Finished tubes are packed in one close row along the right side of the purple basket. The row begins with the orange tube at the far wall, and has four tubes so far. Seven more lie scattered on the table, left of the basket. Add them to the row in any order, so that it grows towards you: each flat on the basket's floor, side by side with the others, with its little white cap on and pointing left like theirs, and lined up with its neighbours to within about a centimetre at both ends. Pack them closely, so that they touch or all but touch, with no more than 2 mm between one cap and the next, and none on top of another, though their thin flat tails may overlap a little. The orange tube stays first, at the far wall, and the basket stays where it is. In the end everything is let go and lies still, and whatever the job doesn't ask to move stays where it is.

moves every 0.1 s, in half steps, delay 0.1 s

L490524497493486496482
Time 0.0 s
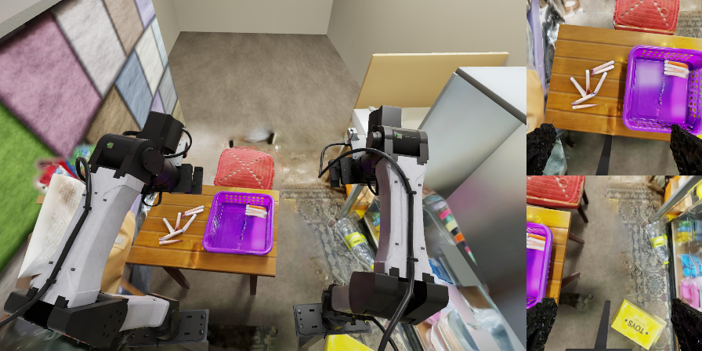C550 R561627354497590543600501504094 L449627347496590543600503503094

L481546496486472492482
L472570493481462489473
L465576496485458487481
L470566499488464489490
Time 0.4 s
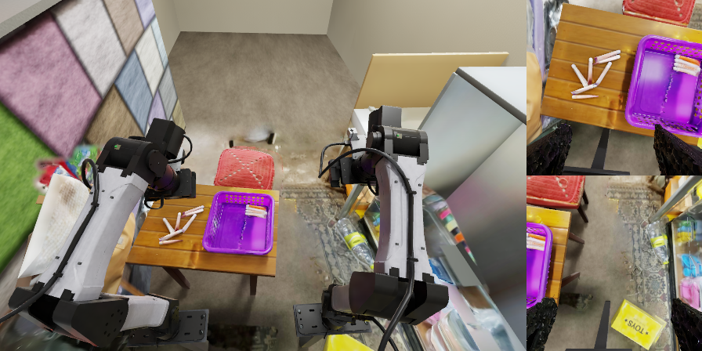C550 R561627354497590543600501504094 L445637345492594533598503518059

L475564500492466486481
L476562502494466485482
L475566500493468487491
L475566500493466487482
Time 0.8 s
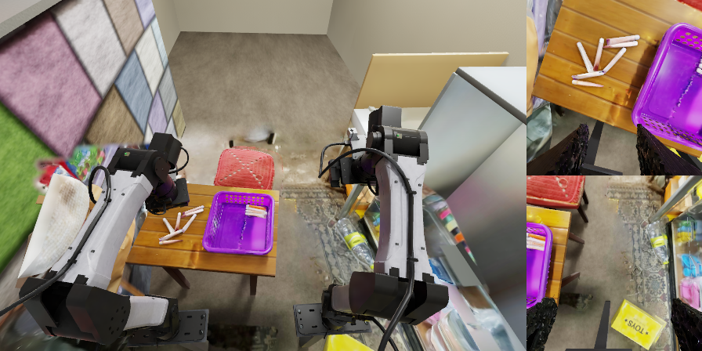C550 R561627354497590543600501504094 L439650344490597523594501534041

L474568501493466487482
L474568501493466487490
L474572501491466488500
L474576501489466487500
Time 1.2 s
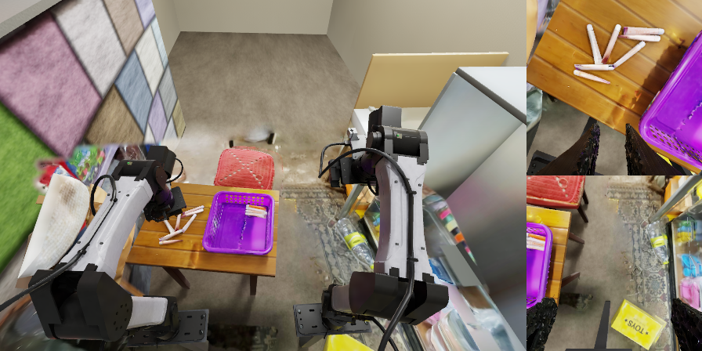C550 R561627354497590543600501504094 L435661343491598516587500549023

L477576501489468487500
L475578500489468487500
L477576501489468487500
L479570500490470490500
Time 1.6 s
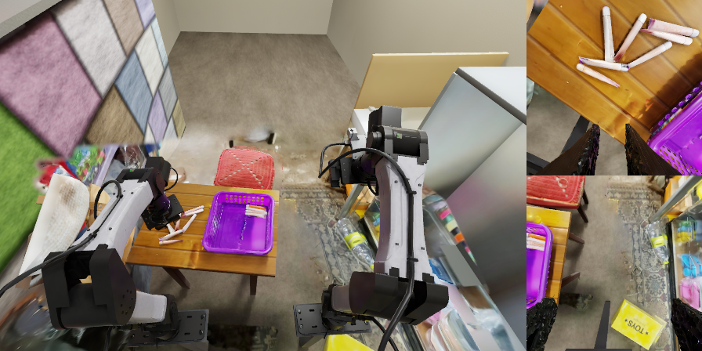C550 R561627354497590543600501504094 L429675342494600507577500564023

L486554501492476491500
L491542500493480492500
L494536499493480492500
L494536494492482491500
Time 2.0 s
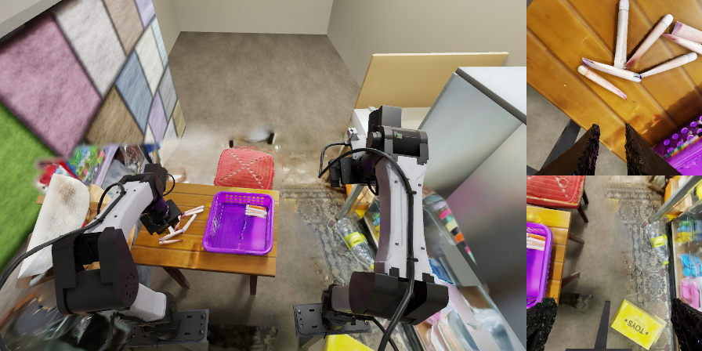C550 R561627354497590543600501504094 L427681342497600503570500571023

L495534493491484492500
L498528492492486493500
L499526490492486493500
L499524490492486493500
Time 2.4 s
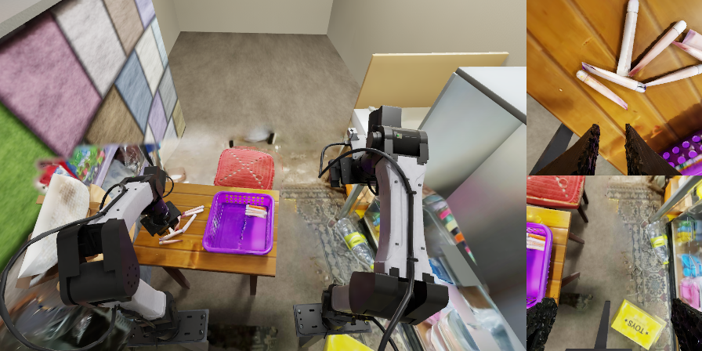C550 R561627354497590543600501504094 L427685343498600503567500574023

L497524489491486492500
L498524487491488492500
L501518487492444493500
L503514486494400494500
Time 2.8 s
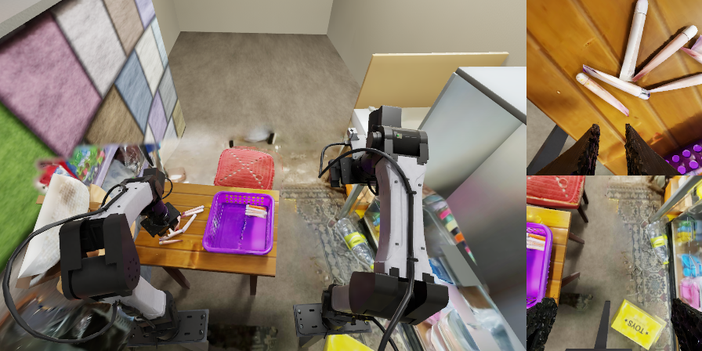C550 R561627354497590543600501504094 L426687343499600501555500583023

L504508489494364494500
L505508487495344493500
L503508486494382494500
L503508486494424494500
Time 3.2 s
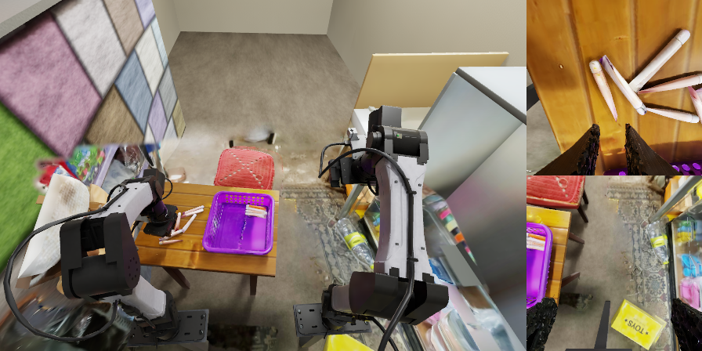C550 R561627354497590543600501504094 L426688344500600502502498600023

L503508486493460496500
L504508484493478496500
L503506483493488496500
L503506483491492495500
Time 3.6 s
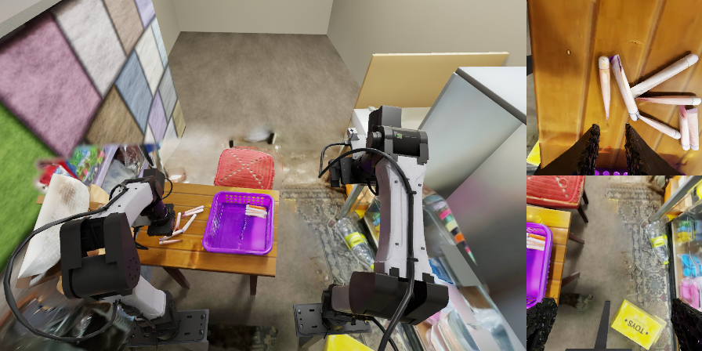C550 R561627354497590543600501504094 L426688344500600503487497599023

L503506483491494495500
L503506483493494496500
L503506483492496498500
L503506483492496498500
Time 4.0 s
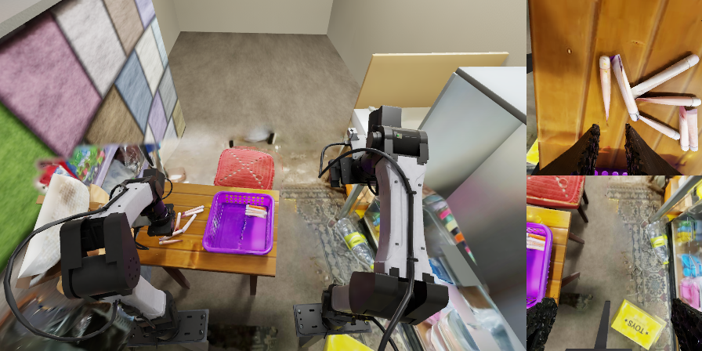C550 R561627354497590543600501504094 L426688344500600503486497599023

L503506483490496497500
L503506483490496497500
L503506483491496495500
L503506483492496498500
L503506483492496498500
L503506483492496498500
L503506483493498496500
L503506483491498495500
L503504483492498498500
L503504483492498498500
L503504483492498498500
L502504485492498498500
L503504483492498498500
L502504485492498498500
L502504485492498498500
L503510483492498498500
L502516480490498497500
L502520480490498497500
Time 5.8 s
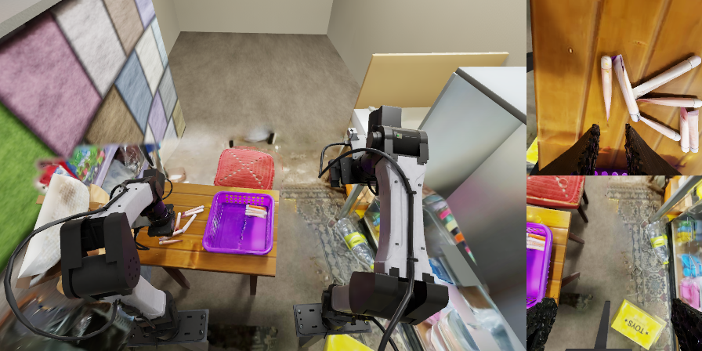C550 R561627354497590543600501504094 L426689344500600502485498599023

L501522482492496498500
L501522487495496497500
L500522488495496497500
L498522492495496497500
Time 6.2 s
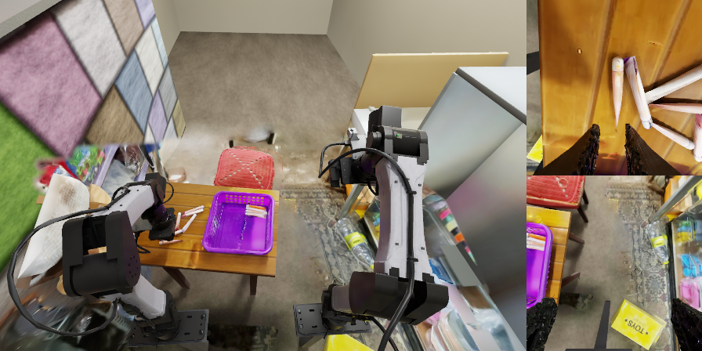C550 R561627354497590543600501504094 L426691341501600499485501599023

L499522493495496497500
L500522491497496498500
L500520491
L500520491497496498500
